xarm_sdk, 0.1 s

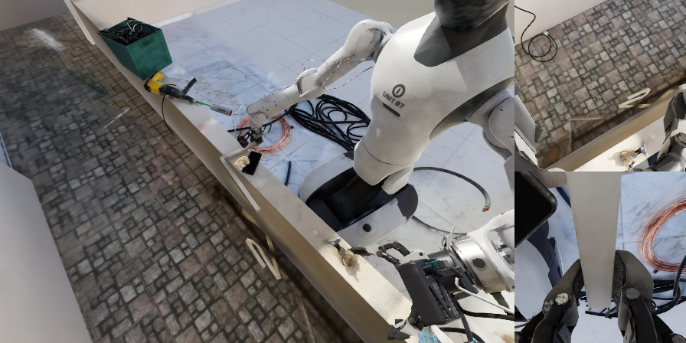R 310 -511 18, 0 0 -100, 6 -100 0, 26. L 556 335 645, 77 -24 -59, -29 -96 1, 120. Camera 742 273 1092, -26 -47 -84, -87 49 0
right.set_servo_cartesian([310.1, -511.0, 17.8, -179.7, -0.1, 3.4])
right.set_gripper_position(184)
left.set_servo_cartesian([555.6, 334.9, 645.0, 179.5, -53.5, -16.5])
left.set_gripper_position(850)

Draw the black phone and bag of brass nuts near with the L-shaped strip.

right.set_servo_cartesian([304.6, -489.7, 12.9, -179.5, 0.3, 2.4])
right.set_gripper_position(0)
